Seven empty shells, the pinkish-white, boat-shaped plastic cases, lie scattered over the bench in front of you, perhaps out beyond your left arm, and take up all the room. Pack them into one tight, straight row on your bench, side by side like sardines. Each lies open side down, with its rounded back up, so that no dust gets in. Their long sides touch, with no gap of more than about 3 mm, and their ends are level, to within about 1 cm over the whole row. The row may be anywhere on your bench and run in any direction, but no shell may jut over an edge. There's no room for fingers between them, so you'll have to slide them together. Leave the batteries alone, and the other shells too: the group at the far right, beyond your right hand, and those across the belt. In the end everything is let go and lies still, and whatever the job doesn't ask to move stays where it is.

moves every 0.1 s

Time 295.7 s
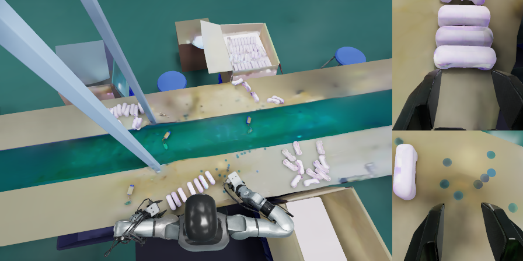C566 R546760288467575557586498552035e586704232 L453767251569561539550498414050e423700230

R502498503
hold
hold
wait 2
L501511500
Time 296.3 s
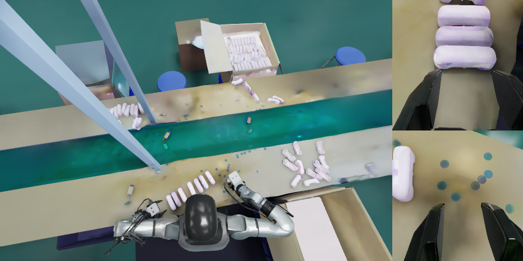C566 R546760288468575558586498551035e586704232 L453768252569561539551498414050e423701231

L501523499
L504527499
L505522501
L509513505
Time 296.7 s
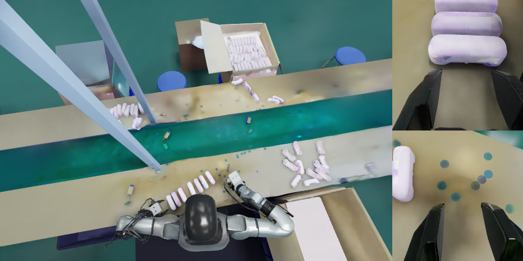C566 R546759288468575558586498551035e586704232 L454776252569561539551498414050e422708234

L512508506
L516503508
L518501509
L519500509
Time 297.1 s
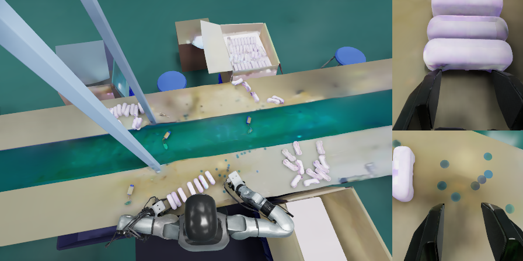C566 R546759288468575558586498551035e586704232 L458778255568562539551497414050e422708235

L519499509
L520499509
L520499510
L520499510
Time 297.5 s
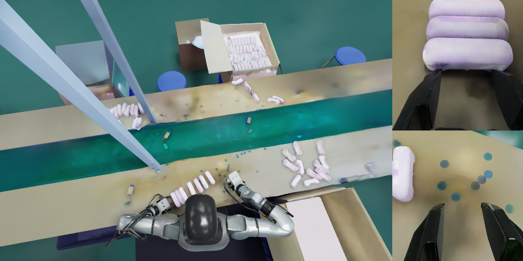C566 R546759288468575558586498551035e586704232 L464778258568563539551497414050e422707235

L520498511
L521498511
L521498511
L521498511
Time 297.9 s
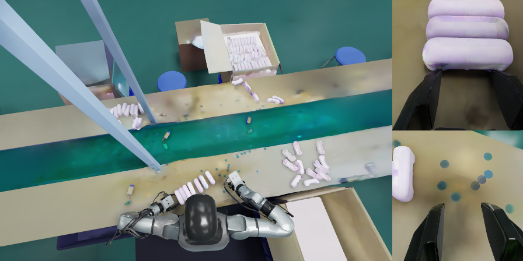C566 R546759288468575558586498551035e586704232 L470778261568563538551498414050e422708237

L521498511
L521498512
L521498512
L521497512
